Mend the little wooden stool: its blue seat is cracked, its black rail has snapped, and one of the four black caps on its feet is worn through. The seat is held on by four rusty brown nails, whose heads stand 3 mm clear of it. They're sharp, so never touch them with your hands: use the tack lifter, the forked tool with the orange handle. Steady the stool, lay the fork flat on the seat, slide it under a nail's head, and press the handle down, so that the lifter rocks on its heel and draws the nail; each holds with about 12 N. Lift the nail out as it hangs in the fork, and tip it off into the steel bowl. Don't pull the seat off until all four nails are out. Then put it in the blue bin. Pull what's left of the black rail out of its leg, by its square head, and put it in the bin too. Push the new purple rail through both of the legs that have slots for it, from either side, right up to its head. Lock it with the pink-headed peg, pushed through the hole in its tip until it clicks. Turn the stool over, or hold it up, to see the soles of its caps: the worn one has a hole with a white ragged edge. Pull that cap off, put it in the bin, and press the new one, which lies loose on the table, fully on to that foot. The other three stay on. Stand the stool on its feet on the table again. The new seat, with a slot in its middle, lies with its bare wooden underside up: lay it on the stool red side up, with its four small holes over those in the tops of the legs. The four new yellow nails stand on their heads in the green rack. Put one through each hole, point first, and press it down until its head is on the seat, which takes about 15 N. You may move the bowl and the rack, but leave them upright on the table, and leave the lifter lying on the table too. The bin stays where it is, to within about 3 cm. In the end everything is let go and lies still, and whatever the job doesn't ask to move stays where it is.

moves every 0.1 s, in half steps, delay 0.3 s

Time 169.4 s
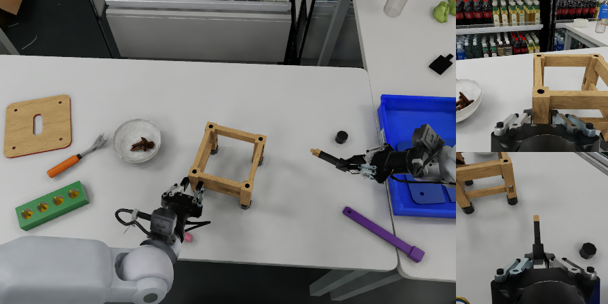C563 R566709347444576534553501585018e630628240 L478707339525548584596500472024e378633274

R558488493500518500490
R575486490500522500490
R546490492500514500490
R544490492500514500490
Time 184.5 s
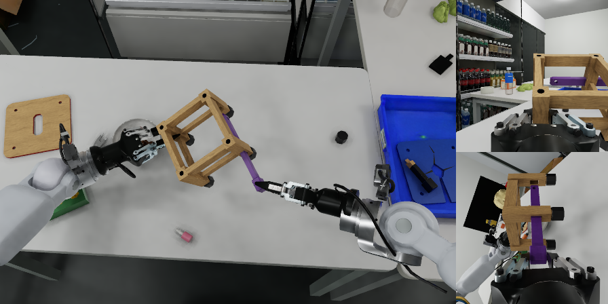C563 R509683325414534538544588520028e631636232 L465693361591501541541501409024e372651258

R495500510 L505502488e497512484
R495498512 L505500488
R495498512 L505500490
R495498512 L507500487
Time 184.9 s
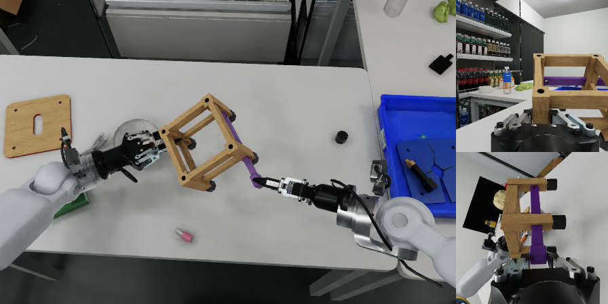C563 R508684328414534538544588520028e630637234 L466693359591501541541501409024e371652256

R500500500 L500500500500500500490
R500500500 L500500500
L496500504
hold
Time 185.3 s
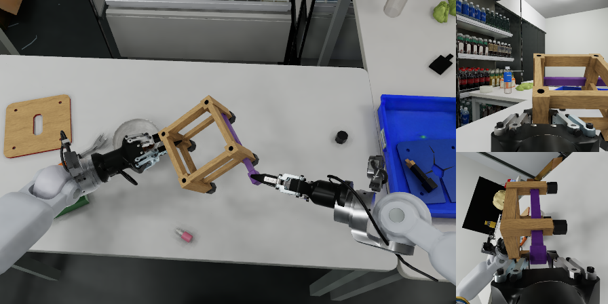C563 R507684330414534538544588520028e629638236 L466693357591501541541501409024e370652255

hold
hold
R498500504498498500490
R497502508
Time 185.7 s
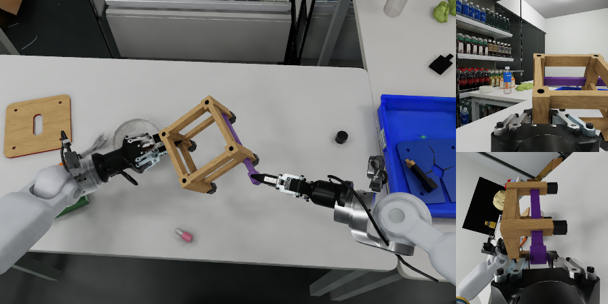C563 R507684329414534538544588520028e629638236 L466693358591501542542501409024e370652255

R495500512
R495500512
R495500510
R495500510
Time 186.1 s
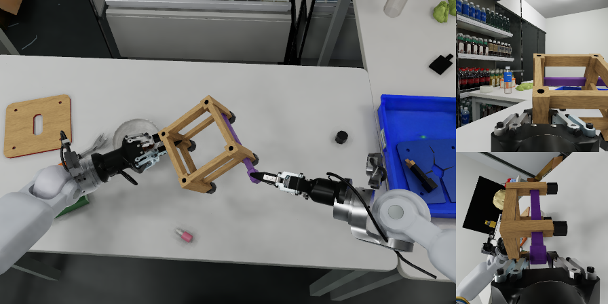C563 R507684331414534537543588520028e629638237 L466693358591501542542501409024e370652255

R495500512
R497500508
R495500508e495490514
R495500512e495488518
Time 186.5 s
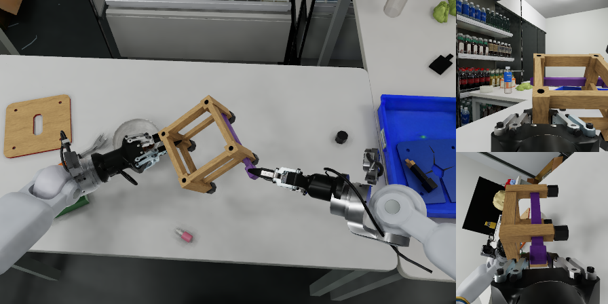C563 R506684333414534537543588520028e628639239 L466693358591501542542501409024e370652255

R495500510
R495500510
R495502510
R497502508
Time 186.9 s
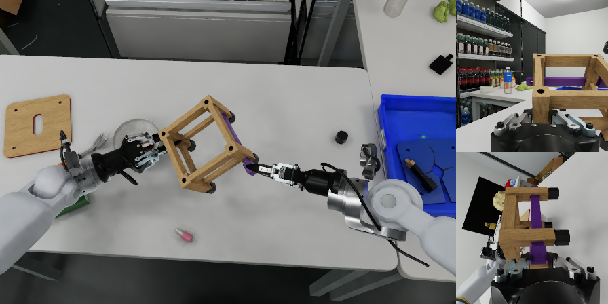C563 R504684335414534537543588520028e627638242 L466693358591501542542501409024e370652255

R498502504
hold
hold
hold
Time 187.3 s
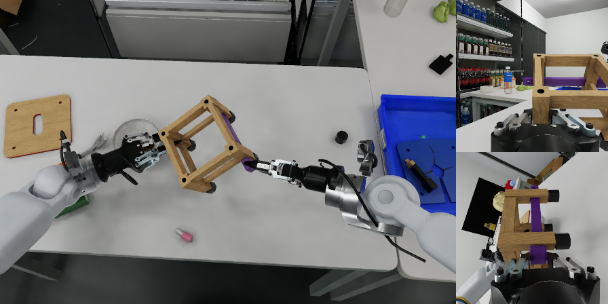C563 R504684337414534537543588520028e626638243 L466693358591501542542501409024e370652255

R500500500500500500515
R500500500500500500515
R500500500500500500513
R500500500500500500505
R517494493
R535486483
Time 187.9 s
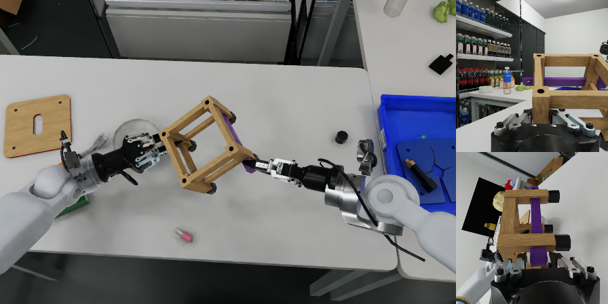C563 R504684337414534537543588520040e626638243 L466693357591501541541501409024e370652255

R526498474507494489500
R501512466515488483500e509480491
R477524462518484478500
R469534462518484474500
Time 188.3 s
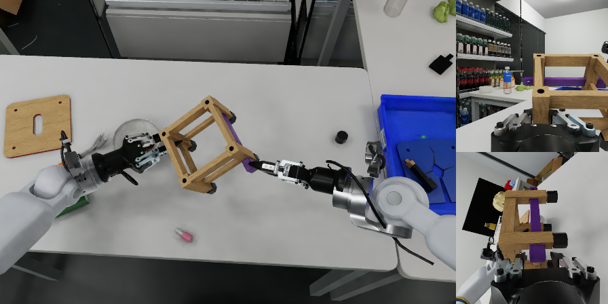C563 R507683335414535537545587521042e628636241 L466693358591501542542501409024e370652255

R461534461520482474500
R459532459520482474500
R459534461520484474495
R459532459520482476495
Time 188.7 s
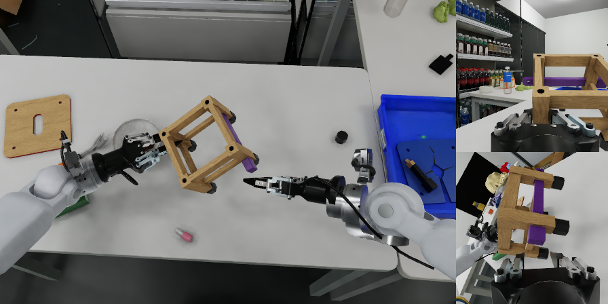C563 R504689328417545533555575537043e628634242 L466693358591501542542501409024e370652255

R459534459518482476495
R461534461518482474500
R459534459520482474500
R459534459520482474500
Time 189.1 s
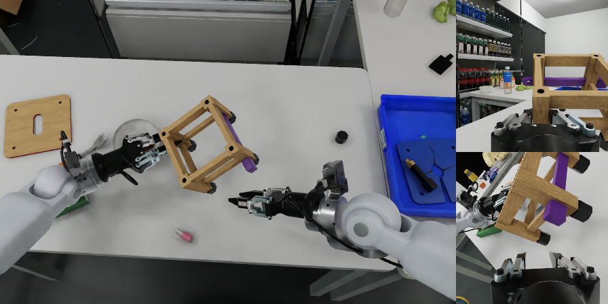C563 R496696321423556531562556554039e625635247 L466693358591501542542501409024e370652255

R458534455520482474500e472492544
R460534457520482474500e468488549
R461534459520480474495
R461534459520480474495
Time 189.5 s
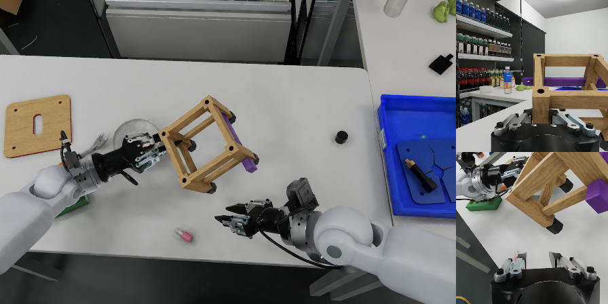C563 R488704314431565531564535568037e620636254 L466693358591501542542501409024e370652255

R463532463516484479495
R469528466512486481500
R476524474511488483500e458480546
R487512483507494491500e471468534
